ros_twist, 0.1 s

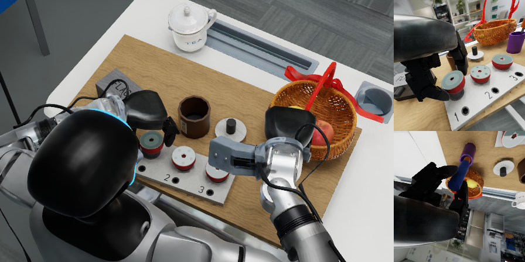R 311 -153 236, 25 -4 -97, 84 51 19, 21, tips 13 73 133, 9 98 126, -39 46 65. L 277 94 113, 0 -4 -100, -61 79 -3, 49, tips -3 -54 125, 1 -115 127, -41 -44 58. Camera -313 -317 1216, 50 26 -83, 46 -89 0

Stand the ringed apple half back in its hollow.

right_twist: {linear: {x: 0.003, y: 0.004, z: 0.006}, angular: {x: 0.04, y: -0.01, z: 0.00}}
right_gripper: {position: 0.000}
right_thumb: {thumb_x: 0.000, thumb_y: 0.000, thumb_z: 0.000}
right_index: {index_x: 0.000, index_y: 0.000, index_z: 0.000}
right_middle: {middle_x: 0.000, middle_y: 0.000, middle_z: 0.000}
left_twist: {linear: {x: -0.006, y: 0.001, z: -0.010}, angular: {x: 0.13, y: -0.08, z: -0.08}}
left_gripper: {position: 0.032}
left_thumb: {thumb_x: 0.000, thumb_y: 0.000, thumb_z: 0.000}
left_index: {index_x: 0.000, index_y: 0.000, index_z: 0.000}
left_middle: {middle_x: 0.000, middle_y: 0.000, middle_z: 0.000}
